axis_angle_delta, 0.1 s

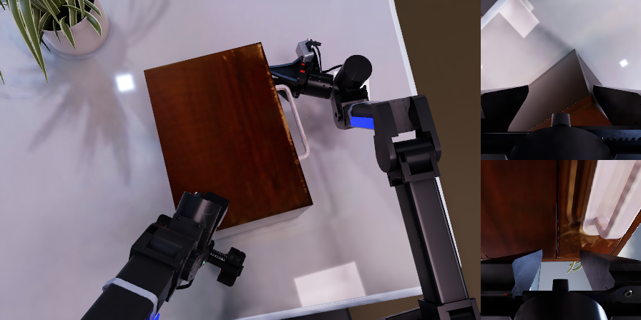R 574 -143 121, 43 90 4, -3 -3 100, 53. L 235 86 185, 11 -12 -99, 64 77 -2, 90. Camera 196 23 917, 24 -6 -97, -25 -97 0

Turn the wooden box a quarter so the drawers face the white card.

right position: -0.7 -2.5 -0.8; rotation: -0.08 0.82 0.56 1.8; gripper: 6.0
left position: 0.5 0.0 0.9; rotation: -0.58 -0.44 -0.69 3.0
